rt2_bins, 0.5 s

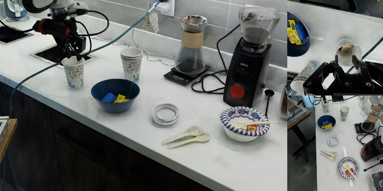R 335 356 138, 10 14 -99, -86 52 -1, 45. Camera 532 -823 672, 5 85 -52, 100 -6 0

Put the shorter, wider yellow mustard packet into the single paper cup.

0 170 90 129 117 134 131 126
